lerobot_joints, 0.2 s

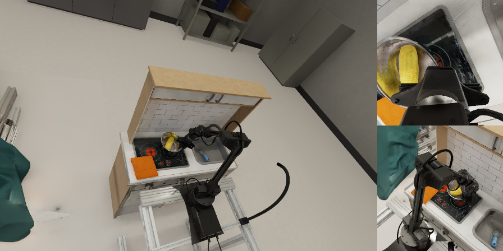R joints -9 13 37 17 37 6, 277 -15 114, 10 15 -98, -46 -87 -18, 7. Camera -204 498 916, 52 -52 -68, -31 -86 41
{"j1.pos": -8.5, "j2.pos": 12.5, "j3.pos": 36.8, "j4.pos": 17.2, "j5.pos": 36.9, "j6.pos": 6.0, "grip.pos": 13}

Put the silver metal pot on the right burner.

{"j1.pos": -10.5, "j2.pos": 13.6, "j3.pos": 37.3, "j4.pos": 18.8, "j5.pos": 36.4, "j6.pos": 2.3, "grip.pos": 0}
